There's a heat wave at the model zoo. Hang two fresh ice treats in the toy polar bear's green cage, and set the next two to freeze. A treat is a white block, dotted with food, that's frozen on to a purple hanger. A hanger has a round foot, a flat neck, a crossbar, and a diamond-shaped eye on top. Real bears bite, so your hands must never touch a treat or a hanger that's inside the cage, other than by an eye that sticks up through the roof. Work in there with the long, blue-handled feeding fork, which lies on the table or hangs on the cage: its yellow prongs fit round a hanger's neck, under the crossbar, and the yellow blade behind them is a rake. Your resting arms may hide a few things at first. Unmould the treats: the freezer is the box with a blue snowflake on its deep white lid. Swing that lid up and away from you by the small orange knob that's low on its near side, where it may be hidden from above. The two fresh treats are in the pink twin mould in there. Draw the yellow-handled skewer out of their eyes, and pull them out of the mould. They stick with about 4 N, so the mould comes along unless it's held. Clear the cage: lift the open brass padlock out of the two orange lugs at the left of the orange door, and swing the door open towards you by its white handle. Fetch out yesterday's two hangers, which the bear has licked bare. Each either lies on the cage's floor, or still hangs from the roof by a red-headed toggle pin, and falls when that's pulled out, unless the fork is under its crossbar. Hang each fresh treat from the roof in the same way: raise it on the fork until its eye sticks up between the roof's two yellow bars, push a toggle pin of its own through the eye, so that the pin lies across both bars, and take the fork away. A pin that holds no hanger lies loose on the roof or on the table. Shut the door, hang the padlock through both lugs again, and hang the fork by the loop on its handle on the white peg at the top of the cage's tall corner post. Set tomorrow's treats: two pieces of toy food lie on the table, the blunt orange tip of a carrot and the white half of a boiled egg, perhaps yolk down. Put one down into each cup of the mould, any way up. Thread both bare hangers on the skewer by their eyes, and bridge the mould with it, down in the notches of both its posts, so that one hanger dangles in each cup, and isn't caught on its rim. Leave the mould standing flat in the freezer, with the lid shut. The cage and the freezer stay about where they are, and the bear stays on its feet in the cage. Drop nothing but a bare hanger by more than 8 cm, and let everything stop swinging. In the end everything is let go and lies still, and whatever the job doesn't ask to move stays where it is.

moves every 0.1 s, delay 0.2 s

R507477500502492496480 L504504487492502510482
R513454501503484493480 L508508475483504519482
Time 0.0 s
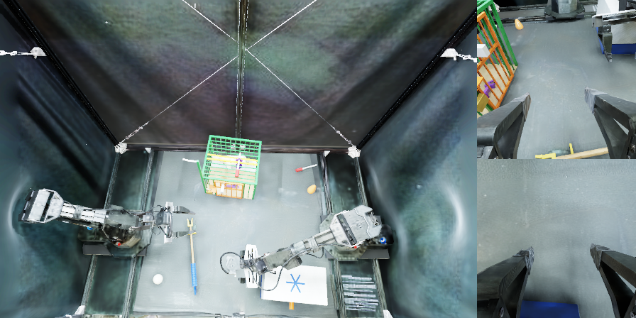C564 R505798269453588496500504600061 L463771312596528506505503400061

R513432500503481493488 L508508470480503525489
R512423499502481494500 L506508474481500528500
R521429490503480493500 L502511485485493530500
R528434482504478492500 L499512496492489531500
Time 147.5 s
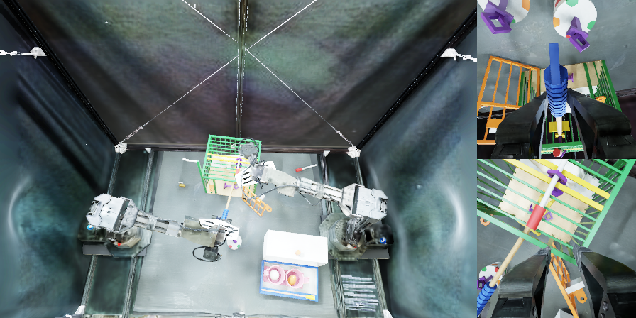C564 R513751354484590541593500536023 L491772315510590543403499524020

R484498512504520500500
R486498511503517500500
R488497509503514500500
R492496508503508500500
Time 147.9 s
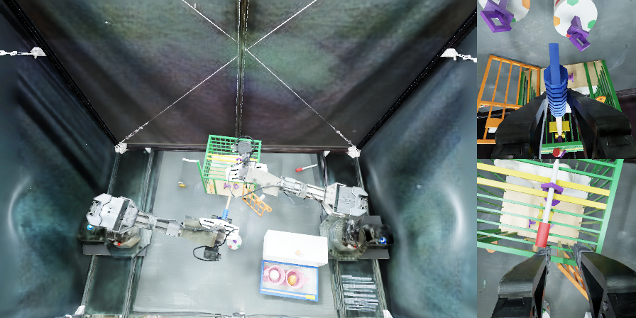C564 R508752357497590544600499510023 L491772315510590543403500523020

R492496508503507500500
R491496507503509501500
R491497508503511501500
R491496509504511501500
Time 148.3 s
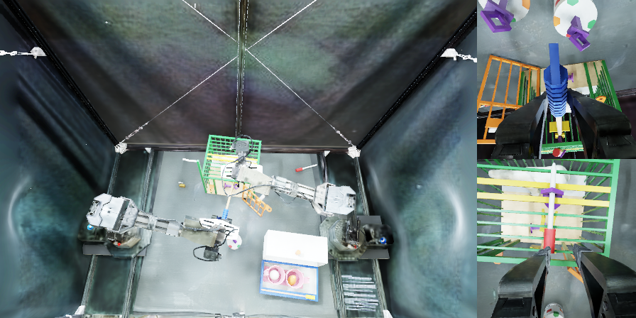C564 R506753358503590544600498497023 L491772315510590543403500523020

R494496507503507500500
R496494505503503501500
R497494504503501501500
R497494504503500501500
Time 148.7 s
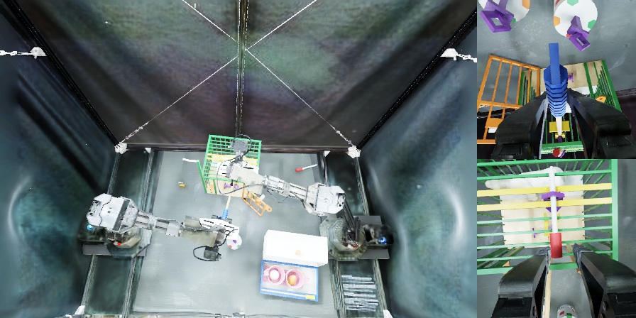C564 R504753359508590544599497486023 L491772315510590543403500523020

R497495504503500501500
R498495504503500501500
R498496504
R499497502
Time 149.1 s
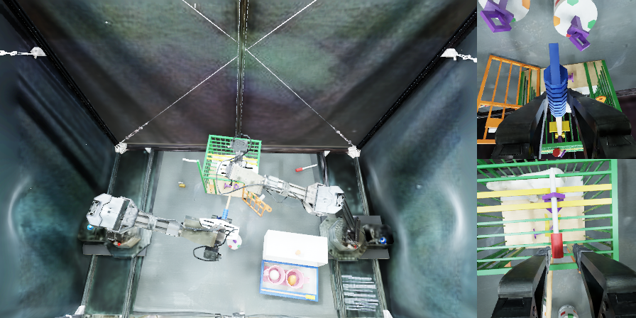C564 R504753360508589544599498486023 L491772315510590543403500523020

R499498502
hold
hold
hold
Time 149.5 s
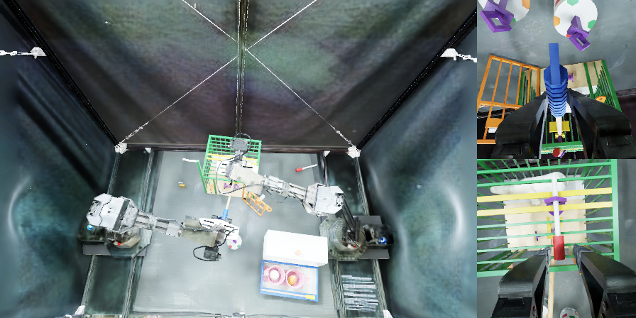C564 R503752360508588546599499486023 L491772315510590543403500523020

hold
R501508501500500499508 L503500506
R500516501500499499508 L505500511500499500490
R501516501500499499505 L505500509
R501515501 L504499507
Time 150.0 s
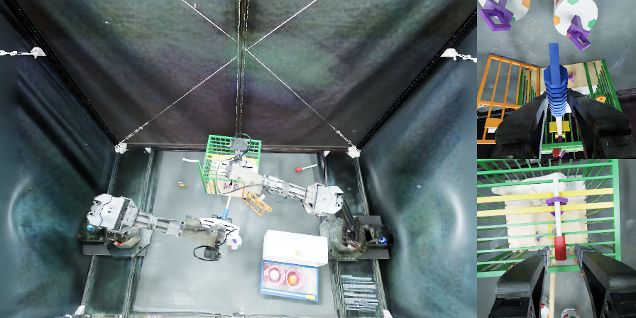C564 R503753361507588546599499486028 L491772316510590543403500523020

R502514501 L503499505
R502513500 L503499505
R502508500 L502499504
R503502500 L502499505
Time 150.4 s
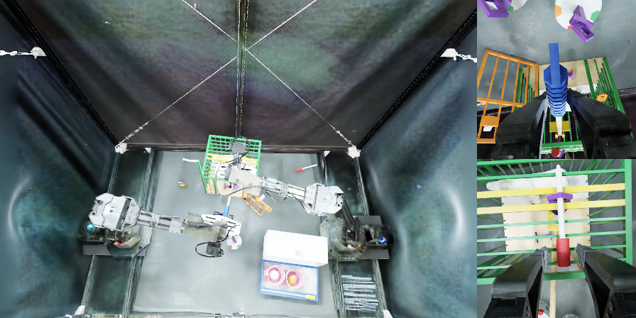C564 R502759361508588546599498486030 L492772319509590543402500521020

R503500500 L503499506
R503500500 L503499505
R503500500 L502499504
R503500500 L502499502
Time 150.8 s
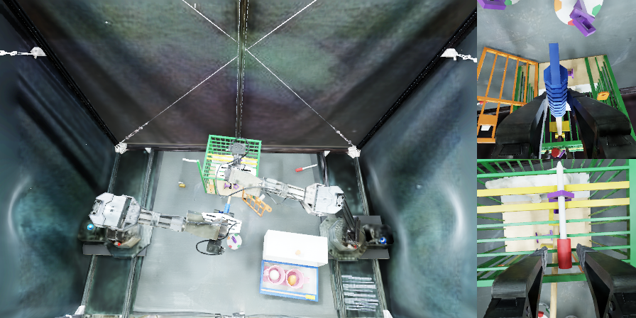C564 R502760361507588547599499487030 L493772321509590543402500521020

R503501500 L502499502
R503501500 L502499503
R502500500 L502498504
L502498504
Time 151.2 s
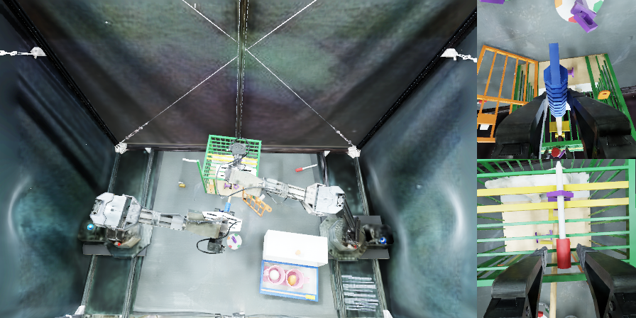C564 R502760361507588547599499487030 L493772322509590543402500521020

L502499502
L502499502500502500490
L502499501
L501499501
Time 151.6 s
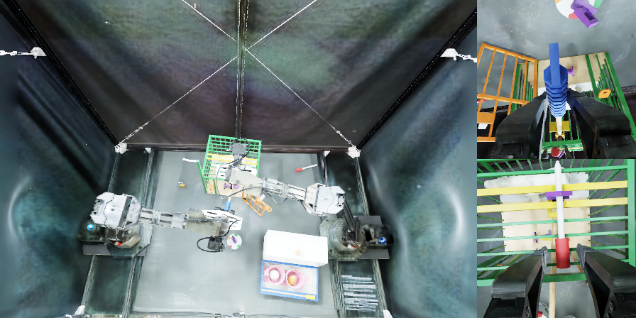C564 R503760361507588547599499487030 L493772323509590543402499522020

hold
hold
hold
hold
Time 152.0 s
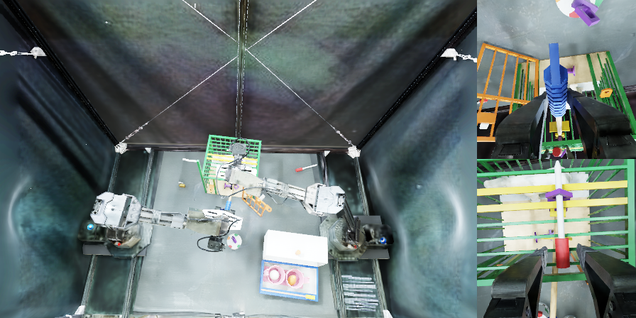C564 R503760361507588547599499487030 L494772324510590543403500523020

hold
hold
hold
hold
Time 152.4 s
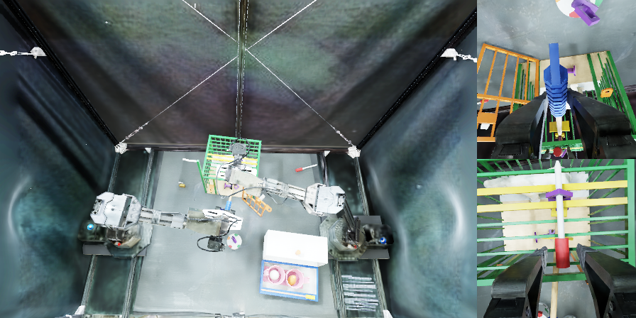C564 R503760361507588546599499487030 L494772324510590543403499523020

hold
hold
hold
hold
